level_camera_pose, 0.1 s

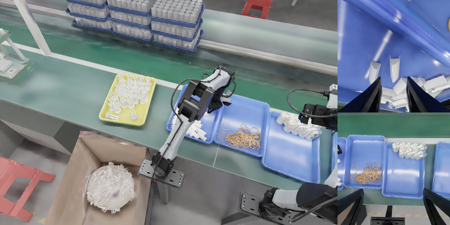R 523 611 365, 13 88 45, 95 2 -30, 98. L 203 868 593, -17 98 -4, 21 -1 -98, 40. Camera 923, -1 84 55, 100 1 0
R631653341513588545595502470098 L551717398483598496521499402040

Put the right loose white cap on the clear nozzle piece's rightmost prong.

L551718398483598496521499402040
